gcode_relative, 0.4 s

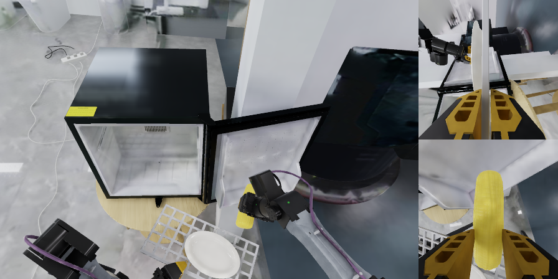R 313 -100 218, 37 29 -88, 11 -96 -27, 38. L 88 56 150, 82 -58 -2, 3 8 -100, 8. Camera -114 -39 991, 65 15 -75, 29 -96 6

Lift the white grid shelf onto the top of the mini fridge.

T1 G91 G1 X-47.9 Y25.3 Z12.6 A-6.4 B0.2 C21.7 S0.0
T2 G91 G1 X0.1 Y0.3 Z-0.7 A0.0 B0.0 C0.2 S0.0
